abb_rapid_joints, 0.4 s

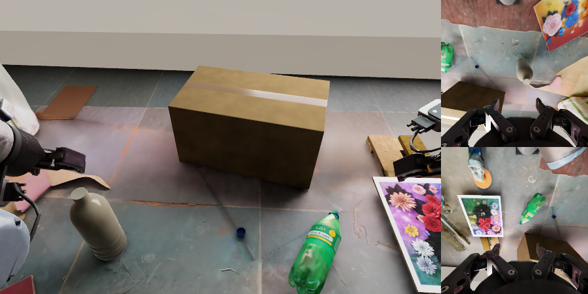R joints 44 -127 111 -95 -71 -41, 370 -358 426, 47 -2 -88, 2 100 -1, 88. L joints 73 -127 111 -103 -82 -16, 375 352 446, 51 -1 -86, -1 100 -2, 88. Camera -8 -3 866, 72 6 -69, 3 -100 -5
T_ROB_R: MoveAbsJ [43.7,-126.8,111.0,-94.8,-71.0,-41.1], vmax, fine, tool0;
T_ROB_R: g_MoveTo 87.6;
T_ROB_L: MoveAbsJ [72.6,-126.9,111.2,-103.4,-82.0,-15.6], vmax, fine, tool0;
T_ROB_L: g_MoveTo 87.6;

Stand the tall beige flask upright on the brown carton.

T_ROB_L: MoveAbsJ [74.9,-126.4,116.5,-112.6,-83.3,-13.0], vmax, fine, tool0;
